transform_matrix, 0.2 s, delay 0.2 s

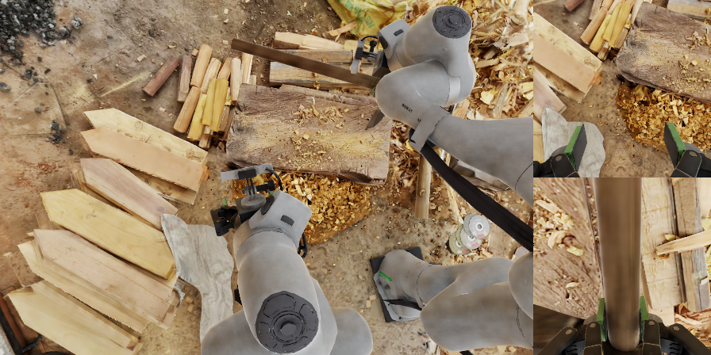R 572 -182 189, 4 -5 -100, 89 -46 6, 35. L 343 251 378, 44 0 -90, 1 -100 1, 88. Camera 328 275 1031, 7 -11 -99, -23 -97 9
right matrix: 0.457 0.888 0.042 0.572 0.889 -0.455 -0.051 -0.182 -0.026 0.061 -0.998 0.189; gripper: 0.035
left matrix: 0.898 0.008 0.440 0.343 0.011 -1.000 -0.004 0.251 0.440 0.008 -0.898 0.378; gripper: 0.088

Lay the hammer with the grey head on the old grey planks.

right matrix: 0.455 0.890 0.024 0.630 0.888 -0.452 -0.081 -0.212 -0.062 0.058 -0.996 0.189; gripper: 0.000
